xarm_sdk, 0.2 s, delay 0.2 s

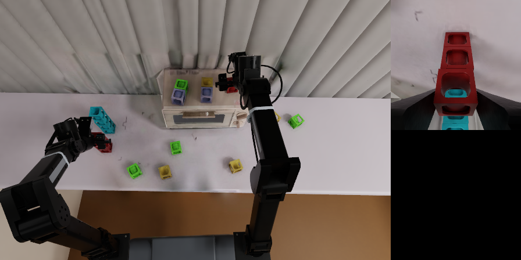R 576 -205 274, 70 9 -71, -12 99 0, 71. L 396 352 118, 51 -1 -86, -1 100 -1, 44. Camera 56 -47 960, 41 -1 -91, -1 -100 0
right.set_servo_cartesian([575.9, -204.5, 274.1, 179.6, 44.6, -173.6])
right.set_gripper_position(715)
left.set_servo_cartesian([395.6, 352.0, 117.8, -179.0, 30.5, -179.2])
left.set_gripper_position(450)

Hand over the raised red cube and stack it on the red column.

right.set_servo_cartesian([577.5, -204.1, 273.0, 179.5, 44.6, -174.1])
right.set_gripper_position(717)
left.set_servo_cartesian([396.4, 354.9, 117.9, -180.2, 30.5, -179.4])
left.set_gripper_position(247)
